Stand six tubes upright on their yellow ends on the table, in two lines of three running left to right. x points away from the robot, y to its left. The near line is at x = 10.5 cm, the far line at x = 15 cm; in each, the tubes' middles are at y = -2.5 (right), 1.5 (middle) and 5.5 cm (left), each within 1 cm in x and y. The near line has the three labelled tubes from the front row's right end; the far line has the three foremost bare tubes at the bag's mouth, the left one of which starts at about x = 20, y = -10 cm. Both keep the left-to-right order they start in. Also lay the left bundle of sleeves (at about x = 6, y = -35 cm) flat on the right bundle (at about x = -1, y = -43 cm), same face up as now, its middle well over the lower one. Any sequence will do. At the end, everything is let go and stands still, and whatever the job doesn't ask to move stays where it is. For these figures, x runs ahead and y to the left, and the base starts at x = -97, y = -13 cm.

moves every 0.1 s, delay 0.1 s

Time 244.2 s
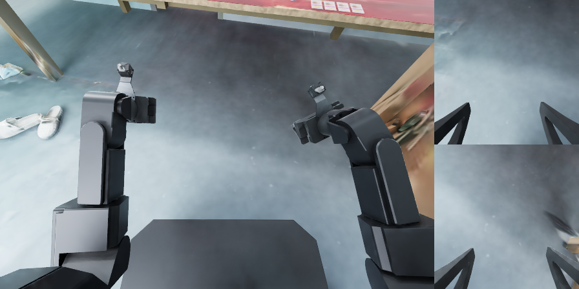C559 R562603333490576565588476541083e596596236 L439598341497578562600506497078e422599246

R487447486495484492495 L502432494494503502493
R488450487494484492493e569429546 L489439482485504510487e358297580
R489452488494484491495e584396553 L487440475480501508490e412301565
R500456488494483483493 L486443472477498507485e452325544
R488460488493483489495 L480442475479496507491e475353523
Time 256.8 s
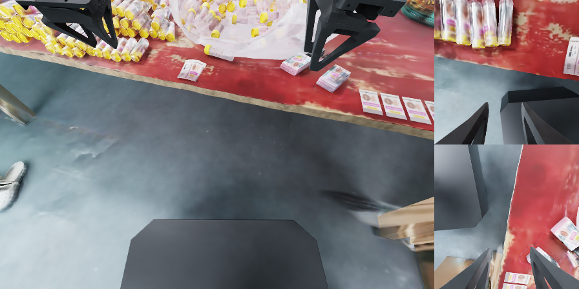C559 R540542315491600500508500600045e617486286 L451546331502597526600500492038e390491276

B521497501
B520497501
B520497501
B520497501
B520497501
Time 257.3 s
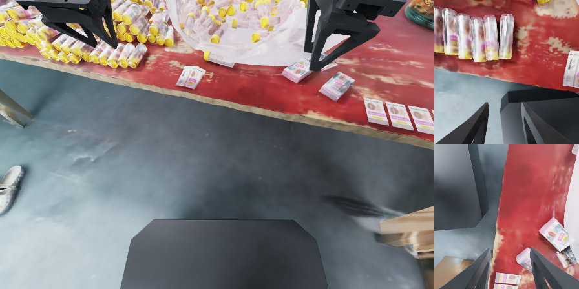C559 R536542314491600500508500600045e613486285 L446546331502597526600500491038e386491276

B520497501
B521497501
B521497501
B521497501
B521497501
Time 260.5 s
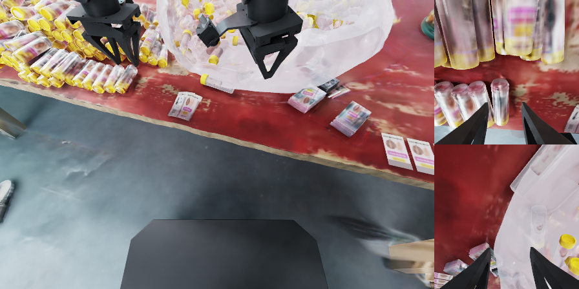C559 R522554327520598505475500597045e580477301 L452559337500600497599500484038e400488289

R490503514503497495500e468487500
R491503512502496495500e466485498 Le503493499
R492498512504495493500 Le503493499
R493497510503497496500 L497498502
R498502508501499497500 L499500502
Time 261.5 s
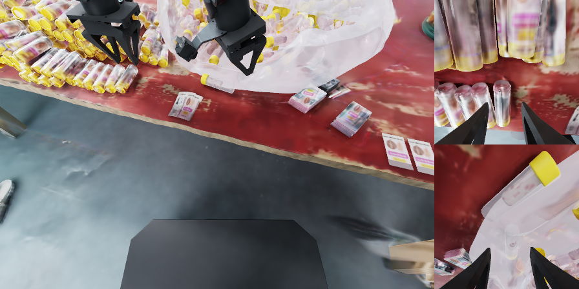C559 R515559333532594511464501593045e560474303 L452559338500600498599500484038e400486289

R502502503
R502501502
R502501502
R502501502
R502501502
R502501502
R502501502
R501501501
hold
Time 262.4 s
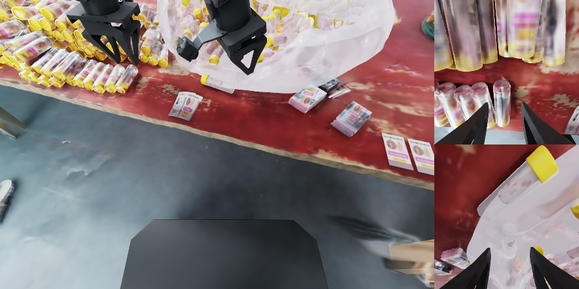C559 R515559334532594512464500593045e559474303 L452559337500600497599499484038e400486289

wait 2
R503505501 L501504500
R505510502 L502509500
R506516501 L502516498
R508517501 L502521497
R508514501 L502522495497500500500
R508510501 L501518496
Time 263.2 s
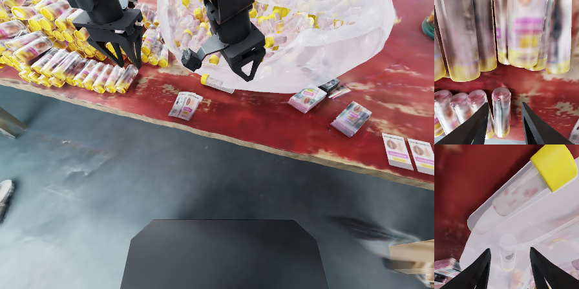C559 R517565335532594513463500593045e560477305 L452563338501600499599499485038e401488289

R506507500 L502513497
R505506500 L501511497
R504505499 L502510497
R504504499 L502510497
R504503499e507507503 L502510497
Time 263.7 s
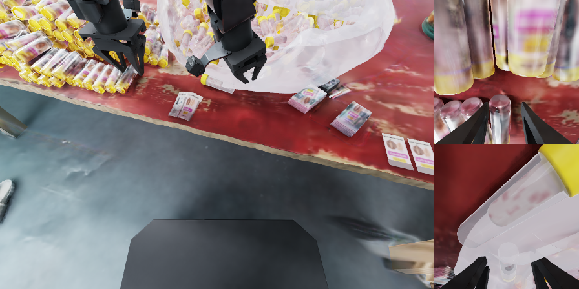C559 R518568336532594513463500593045e561480306 L452567338501600498599499485038e401490290

R503504499e507508503 L502509497
R503504498 L502507497
R503503498 L502505497
R503503498499500500460 L502505497499501501463
R503503498499500500460 L502505497499501501463
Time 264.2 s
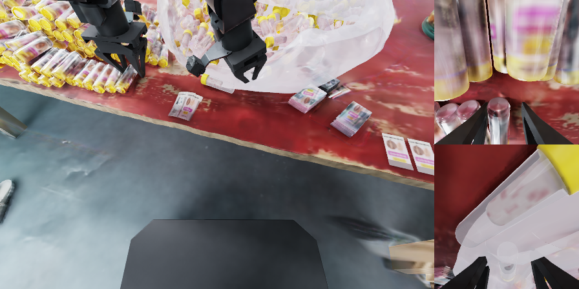C559 R518568336532594513463500593038e562481307 L453568338501600498599499485030e401491291

R502503499499500500470 L502504497499501501479
R502503499499500500482 L501504498499501500482
R501503500499501500483 L500504498499500500482
R501503500499500500483 L500503498499500500482
R501498500499501501490 L500498498
R501493500500502502490 L500493499
R499482499501504506490 L500483498504501498490
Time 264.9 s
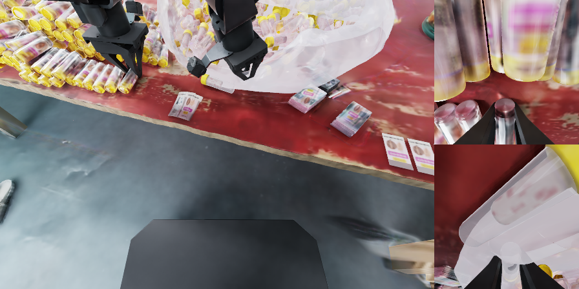C559 R518568336532594513463500593018e563480306 L453568337500600497599499485019e401490291

R496472497502505510490 L500473500510502497490
R492468494504506514490 L500471497516504494490
R487468491505507517490 L496473497520503492490
R487472487504507517490 L495480492518503492490
R488474486504507516490 L498480492519504492490e469514471
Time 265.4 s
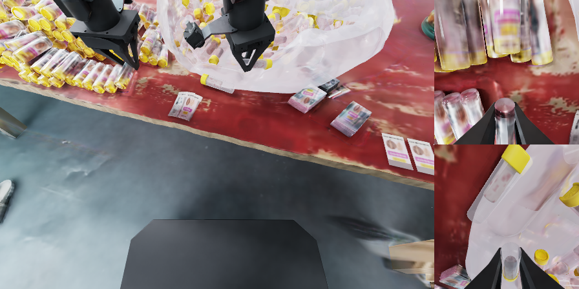C559 R516559335512598513480489597018e573477303 L454561336508598517598495479019e394490284

R488473486504506516490 L499480492519505492490e470516471
R488472486505506516490 L499485489517505491490
R486474487505506516490 L497486490518504492490
R485476485504505516490e523501491 L498483491519504492490
R483479486504506516490e520505494 L497487489518504492490
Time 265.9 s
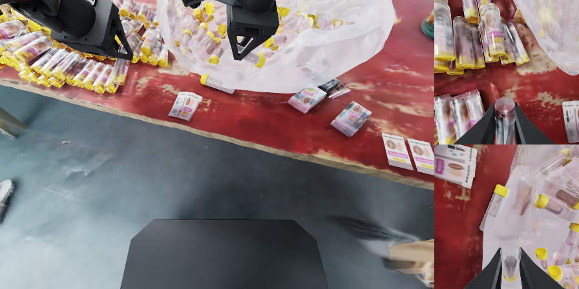C559 R509550332486597521502479598018e585475299 L455553334524585547595491469019e382497272

R481484487504506517490 L497489489518504492490
R479493487503505516490 L496492489517503493490
R477494487503505516490 L496493489518503493490
R476495489503506516490 L497495488518504493490
R476496490504506516490 L495498488516503493490
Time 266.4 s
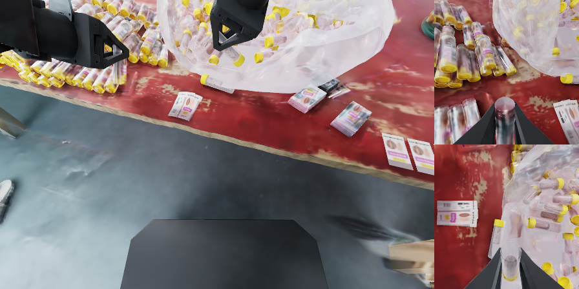C559 R500545330461586533526476593018e591480299 L456549331539561569590491457019e374504261

R475497489504505515490 L494498489516502493490
R473498486503504515490 L495500488516503493490
R470497486503504516490e489526515 L495500488516503493490e491514477
R467498484503503515490e483529517 L493501489516502493490
R466499483503503516490 L494499490516502493490
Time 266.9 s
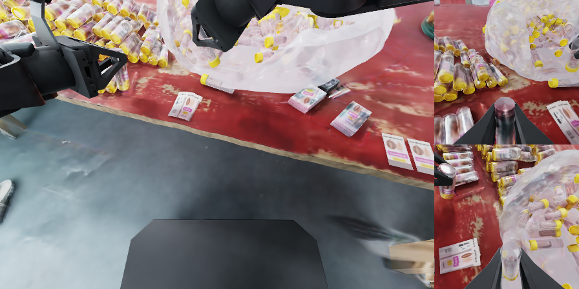C559 R490544332446569548551481584018e589491304 L456549327552530580585494448019e370510251

R466497485504503516490 L493497492516502494490
R464501489503503516490 L493500493514501495490
R462505495503504515490 L490504496511500496490
R463511502502503513490 L489502500507499498490
R466510508502502511490 L488502503504497500490
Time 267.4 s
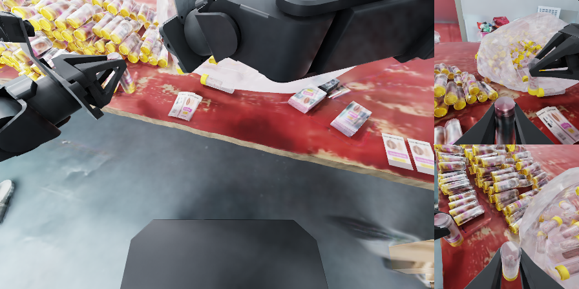C559 R477546331436547560565492576018e579508311 L458548322560502580580498440019e369514249

R479507513501503507490 L490498503503498500490
R482504511501503505490 L491499502
R482499509502502506490 L490498503501497501490
R480502506501501505490e485518502 L490498503502497501490
R486500503 L491498503502497501490
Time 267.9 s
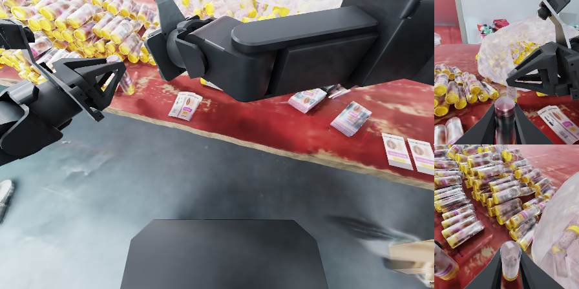C559 R469551337435538566570498571018e572520313 L457548322560500580580498440019e369514249

R489501500 L493499502
R491499498 L496499501
R491502497501499502490 L498499501
R490503496
R491503496
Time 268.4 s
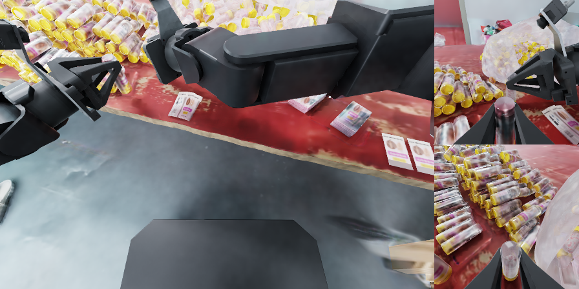C559 R468554339435536567571500570018e570525313 L455548322558500582582499442019e368514248

R491501497
R492503497
R492503496
R492502496
R492502496
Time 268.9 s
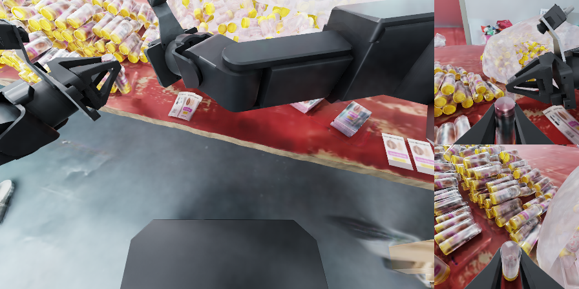C559 R467555339434534567572500570018e570527313 L455548322558499582582500442019e368514248

R493503496
R493502496
R493503496
R494502496
R494502496
R496502496
R497502497
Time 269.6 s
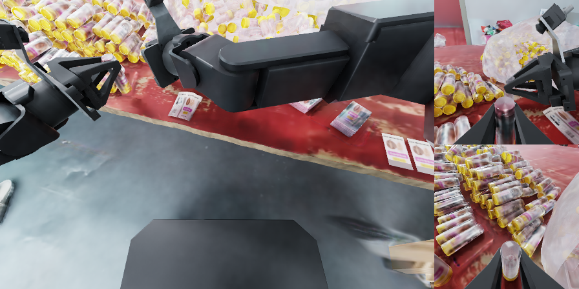C559 R466555339434534567571500570018e569527313 L455548322558499582582500442019e368514248

R499502498
R499502498
R499502498
R499502498
R499502498
R499502499
R499502499
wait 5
R500501499499500500516
R500501499499500500516
R500501499500500500514
R500492503502500502500
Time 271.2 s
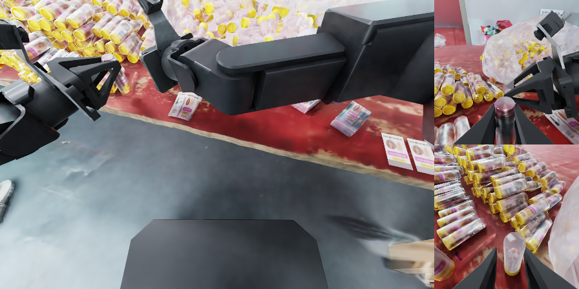C559 R465557337434537565570500571032e568527314 L455548322558499582582500442019e368514248

R501492503
R502493504
R502494504
R502496503
R502498502
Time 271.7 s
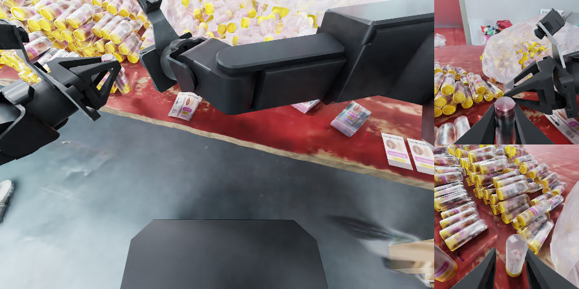C559 R465557337433536565570500572033e568527314 L455548322558499582582500442019e368514248

R504495498
R507493495
R514484486
R522479479
R516483483
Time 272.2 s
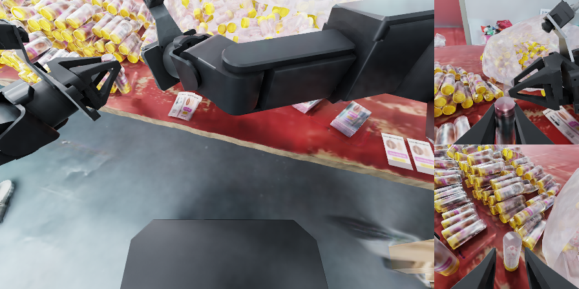C559 R468553335435536566571500570033e571525313 L455548322558499582582500442019e368514248

R518491486500493495500 L508501503
R526497488499490488500 L516502505499500500490
R537496495501490485500 L531503506498503500490
R534498497501489485500 L540504506499504499490
R531504495499489485506e536475485 L539504503499504498490
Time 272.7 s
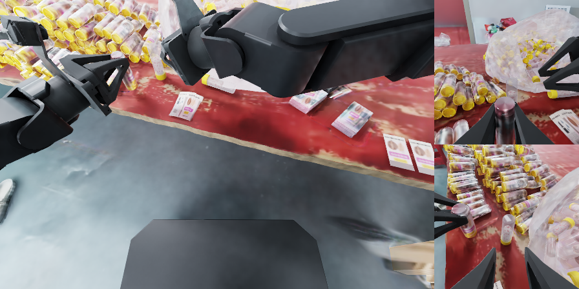C559 R479549330431546556559490580033e584512310 L459549327555500584584502445019e371516255

R531504496499489485506e533477484 L535506500498504498490
R532502498500489486505 L520506498498503499490
R533500501501490485500 L512507496498503499490
R533501504500492485500 L502509496e499509498
R533503504500492485500 L500511495e498509496
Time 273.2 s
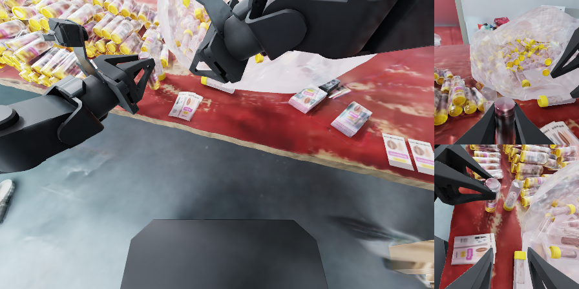C559 R492550324435565538532478592039e597499303 L469551328557500582582501443019e376521267

R532502503500491485505 L497509497
R533501504500491485505 L496505500
R533500505500492486505e515490487 L496505500499499500515
R534501505500492486500e514493488 L496504500499499500515
R532501504500492487505 L496504500499499500513
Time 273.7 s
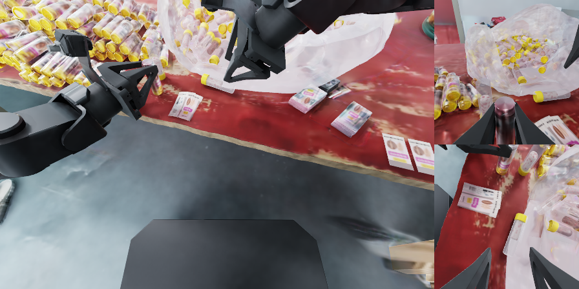C559 R506552321449583523503475597045e604490296 L469553327559500581581500441025e376523266

R531499504501492486500 L496503500
R532500503500491485505 L495498498
R532502502500491485500 L494492496
R532502503500491486506 L492480492498499501500
R531502501500491486500 L492470487496499501500
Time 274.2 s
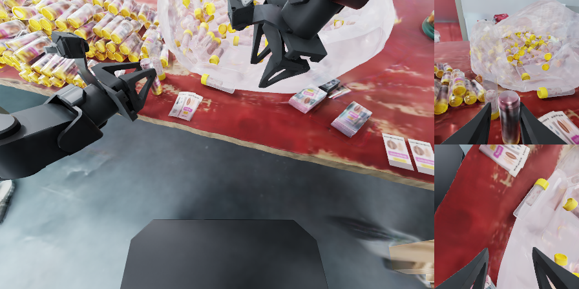C559 R520553319468594513475478594051e606484292 L467554326557504582582500443032e374522264

R532502502500492485505 L493467489492498501500
R531502500500490485500e501496497 L495477492487497503500
R529502500500490486505e500497498 L498478494487497504500
R527503499499490487500 L498479495486497504500
R528503500500491486505 L498478495487497504500
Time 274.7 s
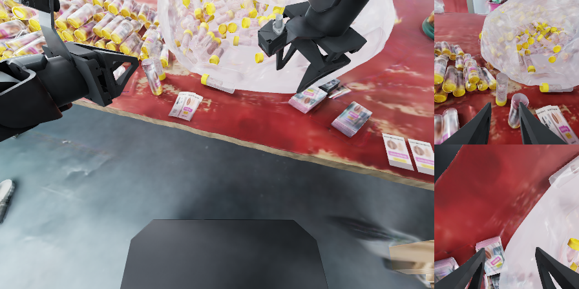C559 R535554317492599508450489586059e605480291 L461547324549530582587492451032e371513257

R526501500500491487500 L497478496487497504500e500490498
R519504499500493489500 L500479495487498504500e502491502
R513508501500495491500 L500481496487498504500
R505509500499496495500 L504481498487499505500
R501509501500498497500 L501484502486497505500
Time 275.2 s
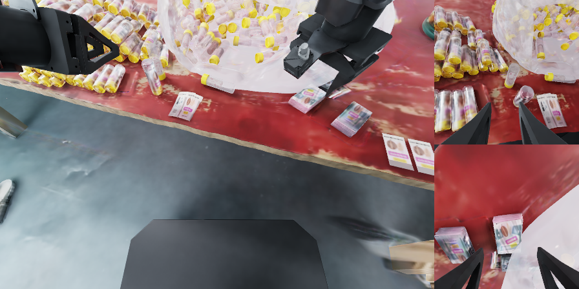C559 R546556317509599508438499579062e604478290 L456542322537559572592487463032e372507256

R500507500 L500489507486497505500
R499506498 L498493510486497505500
R499504498 L497501513485496505500
R499504498e499506504 L496507515484495505500
R499504498e500506503 L497511516483495505500
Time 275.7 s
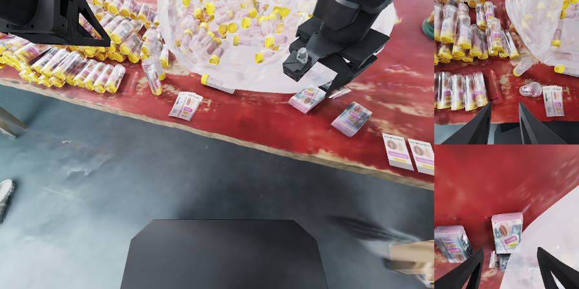C559 R546557318511599510438499578062e603479291 L452541324525581554596488475032e376500263

R497504497 L496511518484495505500
L496513519483496506500
L496513519483495506500
L496512520484495506500e521492527
L496512518484495506500e521492525
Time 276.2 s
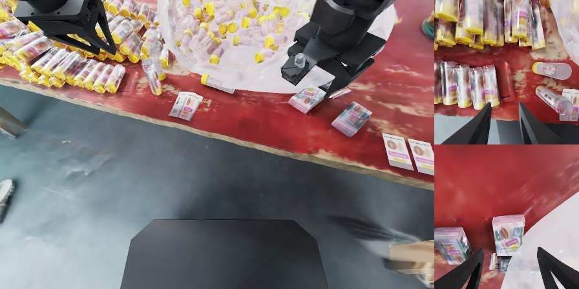C559 R546558317511599509437500578062e603480292 L448549331512596526599491487032e383495274

L498507514491497504500
L499507512492498503500
L499506510491498503500
L500507512491497504500e520483515
L502506508493499503500e519482513
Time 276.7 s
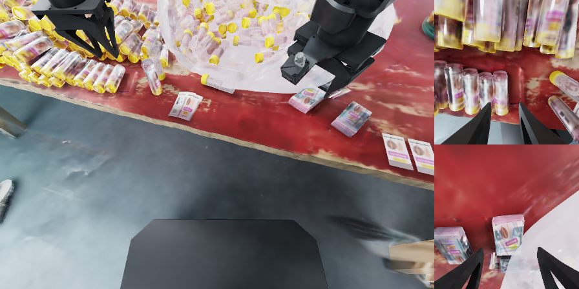C559 R546558317511599509437500578062e603480292 L445555335505600505600495495032e390493281

L500502508497499504500
L502503505497499501500
L504505503496500501500
L506506502497501501500e512491507
L506508500497501501500e512491507
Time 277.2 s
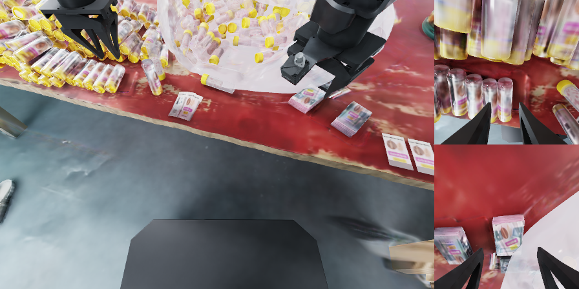C559 R546558317511599509437500578062e603480292 L444558338502600499600498498032e394489284

L503501501
L506496502
L507496501
L507496501
L507496501
L507496501
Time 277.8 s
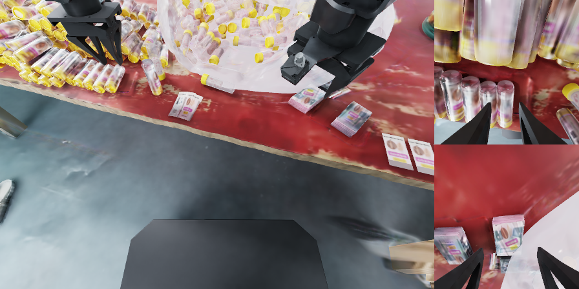C559 R546558317511599509437500578062e603480292 L444560338501600496600499499032e396488286

L505497501
L502499500
hold
hold
L500505500
L500511500501499500500
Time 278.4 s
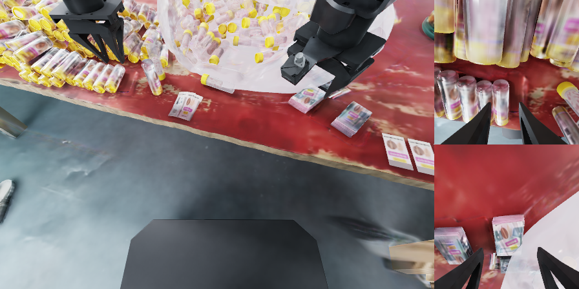C559 R546558317511599509437500578062e603480292 L445559338501600497600499498032e397487286

R505506503 L500517498
R509511505500498500500 L501523495
R509517505 L500521494
R507518505 L501517494
R507515504500503501500 L501514495
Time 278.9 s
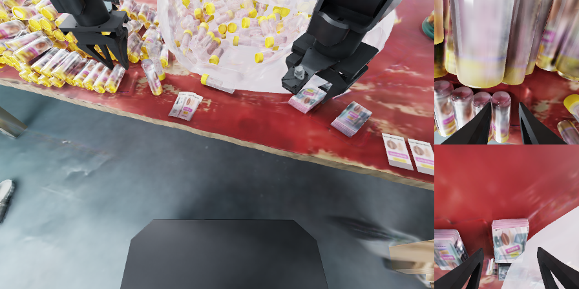C559 R547563318512599509434501575062e604484293 L445564339500600499600500499032e397490287

R506512503 L501515493
R506507504 L502514493
R505505503 L502510495
R505502504 L504509495
R505501504 L504509495
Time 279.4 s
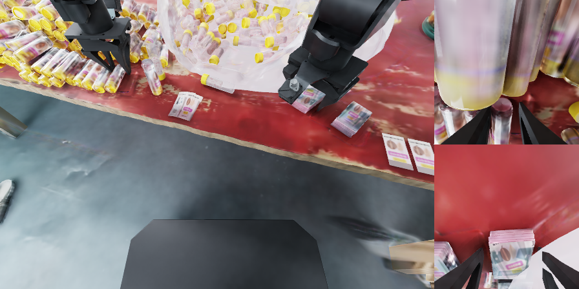C559 R547568318511599508434501576062e605488295 L445567339501600499600499500032e397492288

R505499504 L504507495
R505498503 L503505495
R505498503501502500460 L502504495498501500468
R505498504501502500460 L502504495498501500468
R505498503501502500460 L502504496499501500481
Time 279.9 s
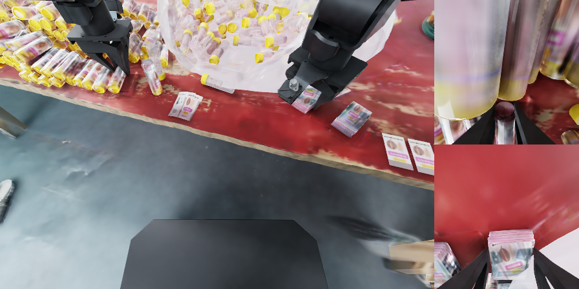C559 R547568318511599508435501576044e605488295 L445568339500600499600500500019e397492289

R505498504501502500462 L503504496499501500482
R505498503500502501462 L502504496499501500482
R505499503500502500462 L502504496499501500482
R503495502 L501499497
R500490501 L501494497
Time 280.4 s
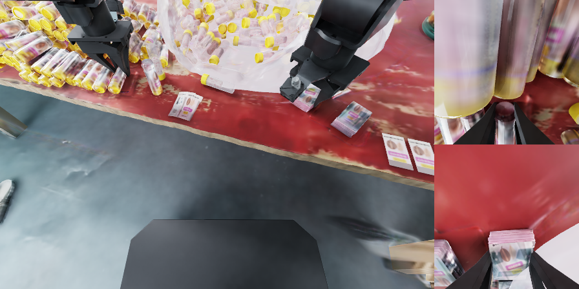C559 R548567319511599507436501577039e606488294 L446568338500600498600500499019e397492288

R502479501 L502484498503502498490
R503472500 L502475500508503496490
R514477493502498500490 L501474500513504495490
R525487484 L497480499515503493490
R525496480 L496490496511503495490e477511480
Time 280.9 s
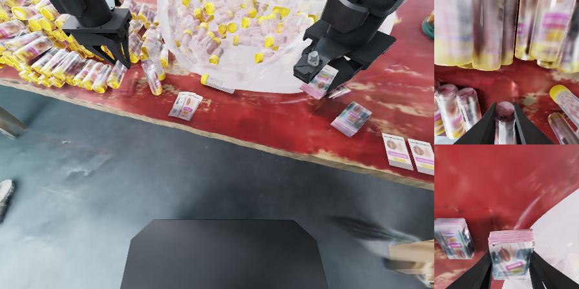C559 R551558317510599508436500577039e608482289 L449562337505600508600495492019e394491285

R523498477500497500490 L497490496512504495490e478513480
R523499475500495499490 L500491495514505493490
R518500481500497500490 L495493496510502495490
R513504485 L495491497511502495490
R513507485500497499490 L500489498515505494490
